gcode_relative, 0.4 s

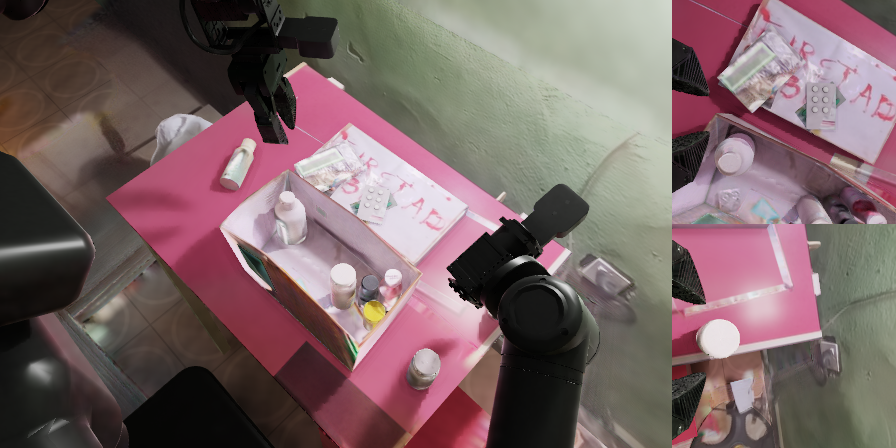R 561 -286 139, 47 -7 -88, -14 -99 0, 59. L 475 128 216, 11 -16 -98, -85 -53 0, 32. Camera 150 -336 876, 34 37 -86, 72 -70 -1

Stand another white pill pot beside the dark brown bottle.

T1 G91 G1 X11.6 Y-2.0 Z-20.0 A0.0 B0.0 C0.0 S58.8
T2 G91 G1 X0.0 Y0.0 Z0.0 A0.0 B0.0 C0.0 S31.1
